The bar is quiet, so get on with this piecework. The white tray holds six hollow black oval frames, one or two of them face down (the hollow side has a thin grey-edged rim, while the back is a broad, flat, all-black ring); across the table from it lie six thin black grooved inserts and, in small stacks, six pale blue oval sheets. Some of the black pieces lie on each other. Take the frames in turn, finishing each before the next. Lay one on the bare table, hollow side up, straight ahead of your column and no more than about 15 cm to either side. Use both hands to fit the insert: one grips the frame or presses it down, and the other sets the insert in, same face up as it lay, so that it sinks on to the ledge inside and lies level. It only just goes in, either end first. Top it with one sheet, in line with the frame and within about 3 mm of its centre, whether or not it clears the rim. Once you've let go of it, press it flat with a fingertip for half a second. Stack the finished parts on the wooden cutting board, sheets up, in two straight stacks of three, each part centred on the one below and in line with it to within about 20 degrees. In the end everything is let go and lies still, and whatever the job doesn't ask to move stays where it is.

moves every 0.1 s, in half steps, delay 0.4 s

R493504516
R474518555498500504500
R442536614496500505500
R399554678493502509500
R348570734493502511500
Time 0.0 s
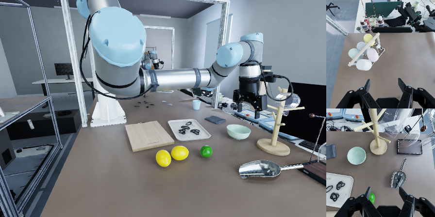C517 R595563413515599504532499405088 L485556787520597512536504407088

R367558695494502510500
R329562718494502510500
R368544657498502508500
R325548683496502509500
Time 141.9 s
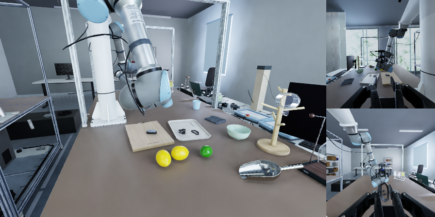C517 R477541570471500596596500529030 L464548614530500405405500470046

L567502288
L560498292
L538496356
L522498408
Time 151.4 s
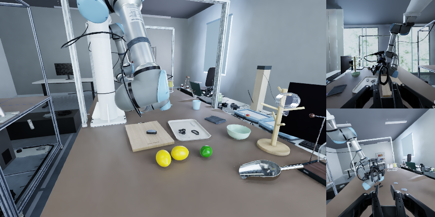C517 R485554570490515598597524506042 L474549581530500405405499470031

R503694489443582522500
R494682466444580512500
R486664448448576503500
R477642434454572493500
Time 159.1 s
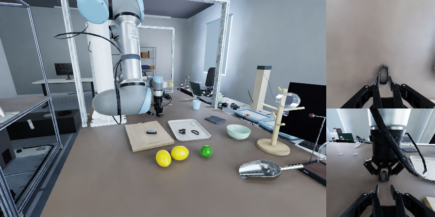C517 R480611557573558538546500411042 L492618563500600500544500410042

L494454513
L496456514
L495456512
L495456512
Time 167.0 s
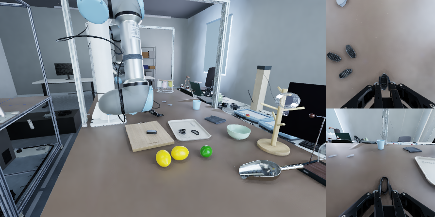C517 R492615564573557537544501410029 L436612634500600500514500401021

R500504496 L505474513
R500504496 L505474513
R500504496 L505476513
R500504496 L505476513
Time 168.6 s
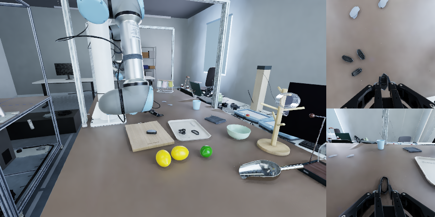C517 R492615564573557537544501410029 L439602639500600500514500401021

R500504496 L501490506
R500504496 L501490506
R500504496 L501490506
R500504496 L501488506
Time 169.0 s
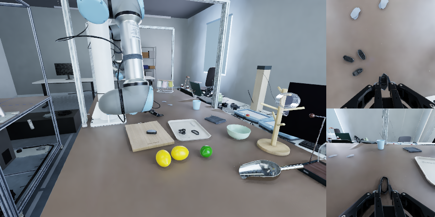C517 R492615564573557537544501410029 L439601640500600500514500401021

R500504496 L501488506
R500504496 L501490506
R500504496 L500492504
R500504496 L500494504
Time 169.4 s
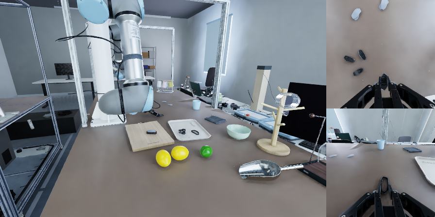C517 R492615564573557537544501410029 L439600640500600500514500401021

R500504496 L502496503
R500504496 L501496502
R500504496
R500504496
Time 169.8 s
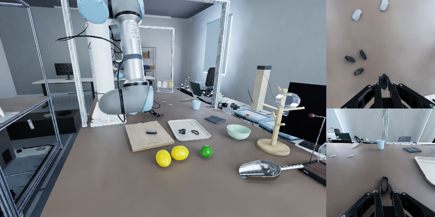C517 R492615564573557537544501410029 L439599641500600500514500401021

R500504496
R500504496
R500504496
R500504496
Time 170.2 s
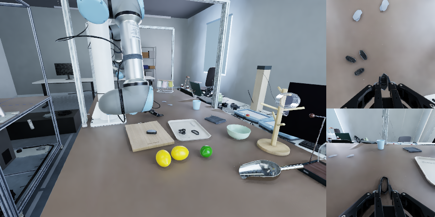C517 R492615564573557537544501410029 L439599641500600500514500401021

R500504496
R500504496
R500504496 L508508493
R500504496 L529526474500496500490
R500504496 L562550444500492500490
R500504496 L603572407500484500490
R500504496 L644586366500478500490
R500504496 L679588327500474500490
R500504496 L647566355500478500490
R500504496 L665554330500476500490
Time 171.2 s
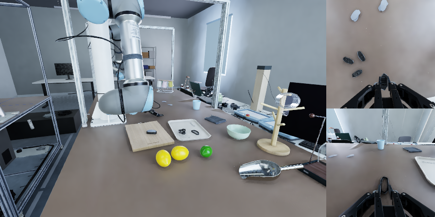C517 R492615564573557537544501410029 L444602637500600500516500401021

R500504496 L675536313500474500490
R500504496 L640522347500480500490
R500504496 L652506329500478500490
R500504496 L652488321500478500490
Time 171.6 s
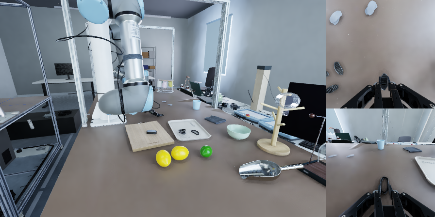C517 R492615564573557537544501410029 L460611621500600500524500403021

R500504496 L652474317500478500490
R500504496 L640464329500478500490
R500504496 L609464366500484500490
R500504496 L573470411500488500490
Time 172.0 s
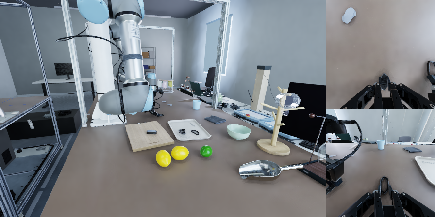C517 R492615564573557537544501410029 L479615601500600500533500406021

R500504496 L543480447500492500490
R500504496 L523488472
R500504496 L511494487
R500504496 L506496494
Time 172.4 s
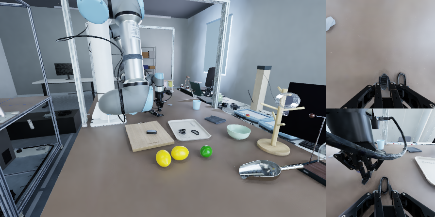C517 R492615564573557537544501410029 L496612579500600500542500409021

R500504496 L503498498
R500504496
R500504496
R500504496
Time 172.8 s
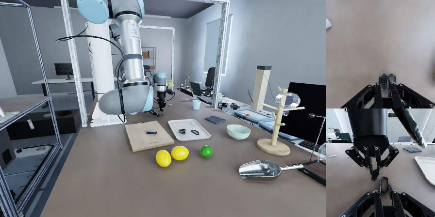C517 R492615564573557537544501410029 L499610576500600500543500410021

R500504496
R500504496
R500504496
R500504496
R500504496
R500504496 L498504489
R500504496 L496508477
R500504496 L492510467
R500504496 L492512458
R500504496 L491512457500498500490
R500504496 L490512459
R500504496 L491512461
R500504496 L491510466
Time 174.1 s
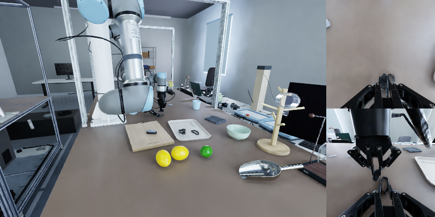C517 R492615564573557537544501410029 L499611574500600501544500410021

R500504496 L490514471
R500504496 L490518476
R500504496 L489516481
R500504496 L492518486
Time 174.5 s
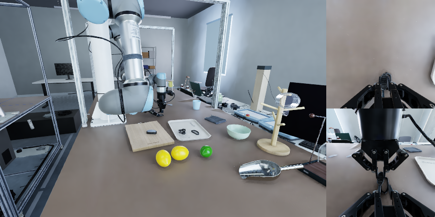C517 R492615564573557537544501410029 L499612569501600501545500410021

R500504496 L495516491
R500504496 L498512492
R500504496 L499510494
R500504496 L499506494
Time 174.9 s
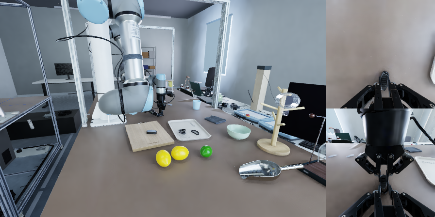C517 R492615564573557537544501410029 L498614567500600501545501410021

R500504496 L498504497
R500504496 L498502497
R500504496 L498502497
R500504496 L498502497498500501514
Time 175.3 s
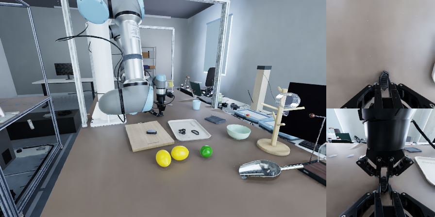C517 R492615564573557537544501410029 L497615567500600501545501410021

R500504496 L498502497498500501508
R500504496 L499500498500500500508
R500504496 L499500498500500500508
R500504496 L500496500
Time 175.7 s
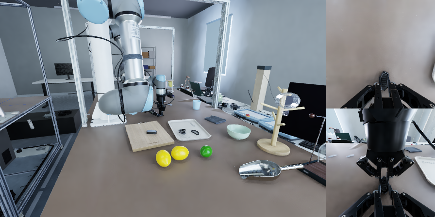C517 R492615564573557537544501410029 L497615567500600501545500410021

R500504496 L500492500
R500504496 L500490500500500500471
R500504496 L500490500500500500470
R500504496 L501492502500500500470
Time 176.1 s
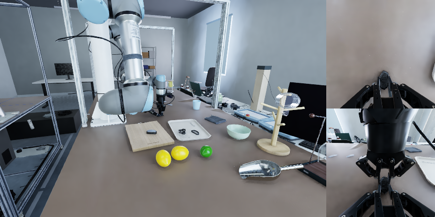C517 R492615564573557537544501410029 L497616566500600500545500410029

R500504496 L501494502
R500504496 L503498501500500500484
R500504496 L504502500
R500504496 L505504497
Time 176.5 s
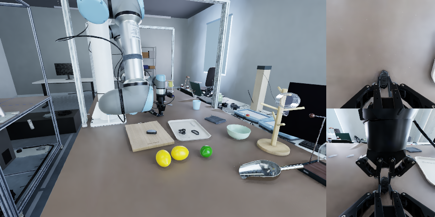C517 R492615564573557537544501410029 L497615566500600500545500410016

R500504496 L505506497
R500504496 L505506497
R500504496 L505506497
R500504496 L502506499
